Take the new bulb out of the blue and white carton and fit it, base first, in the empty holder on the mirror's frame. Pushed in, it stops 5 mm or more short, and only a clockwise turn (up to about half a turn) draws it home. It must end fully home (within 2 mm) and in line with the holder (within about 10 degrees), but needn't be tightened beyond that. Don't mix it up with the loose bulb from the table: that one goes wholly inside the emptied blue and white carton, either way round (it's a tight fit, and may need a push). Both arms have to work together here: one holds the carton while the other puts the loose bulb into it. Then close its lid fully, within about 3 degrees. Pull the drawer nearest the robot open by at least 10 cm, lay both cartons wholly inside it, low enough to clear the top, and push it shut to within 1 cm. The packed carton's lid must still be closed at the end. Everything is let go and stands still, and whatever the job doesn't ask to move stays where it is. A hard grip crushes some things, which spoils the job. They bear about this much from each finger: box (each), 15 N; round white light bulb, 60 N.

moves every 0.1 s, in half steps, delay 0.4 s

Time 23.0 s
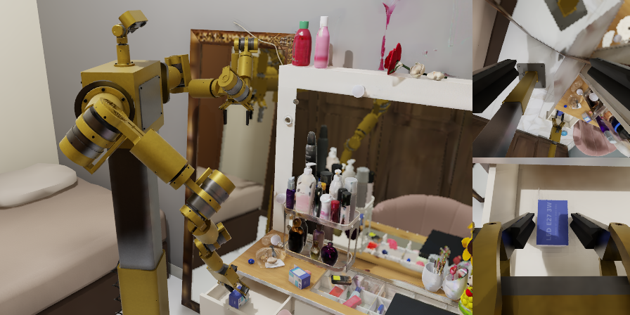C520 R504762586532583546582500443065e475630498 L500641735499600501600501491092e506589685

hold
hold
hold
hold
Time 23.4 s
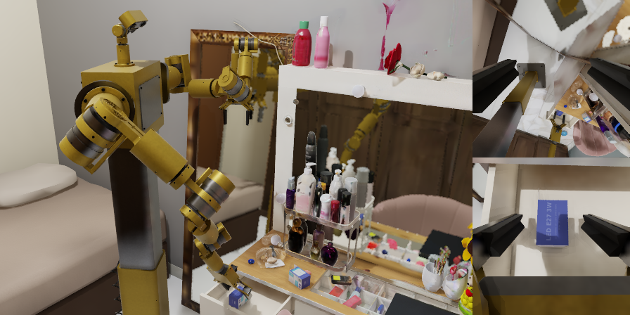C520 R504763586532583546582500443085e475630498 L500641735499600501600501491092e506589685

hold
R500490500e503496494
R500462500500502502500e505488473
R502428500e507478449
R506406497e506474437
R508404497e502474441
R508432497e500482460
R506470497e500492482
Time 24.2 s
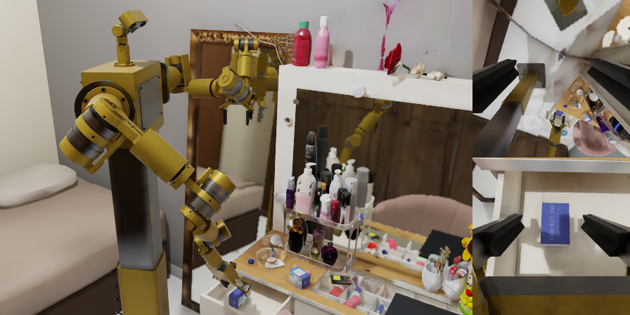C520 R503758586531583546582500443085e475629495 L500641735499600501600501491092e506589685

R502494498
R502500498
hold
hold
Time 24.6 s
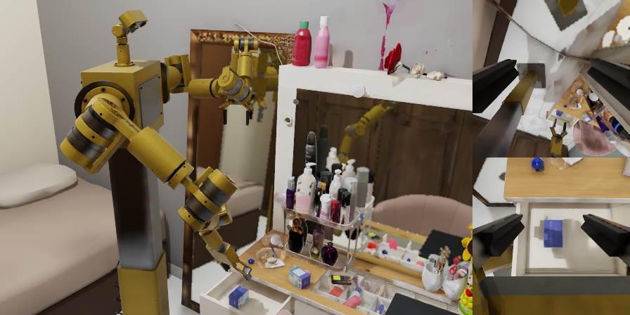C520 R504742586532583546582500443085e476625486 L500641735499600501600501491092e506589685

R526496501500502496500e500502504
R595484505499514494500e503502514
R665470502501528492500e505504526
R702456492505538491500e507504533
R695454478508540495500e510502535
R658460474508536499500e507500531
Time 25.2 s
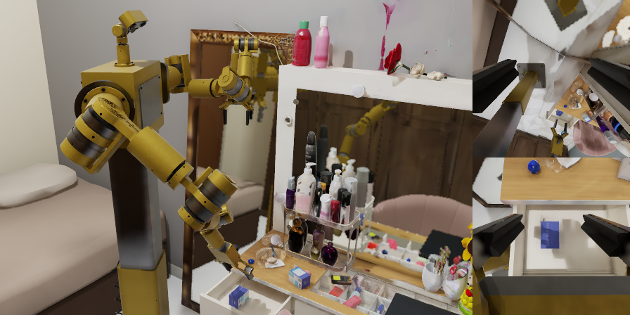C520 R509741586534583545581499441085e476624486 L500641735499600501600501491092e506589685

R597472482508524501500e506500521
R538488494504510500500e503500508
R508498497
hold
